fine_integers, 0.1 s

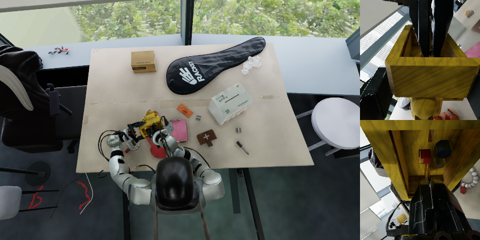R 274 126 147, 55 61 -57, -55 -25 -80, 1. L 289 132 136, 26 -96 13, -54 -25 -80, 62. Camera 3 -15 1039, 33 -2 -94, -6 -100 0
27382,12601,14732,-19329,10244,-2763,140,28905,13219,13555,8306,-17280,21415,6203

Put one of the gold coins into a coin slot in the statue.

27722,12764,14539,-19433,10178,-2783,12,28926,13228,13554,8306,-17280,21415,2116
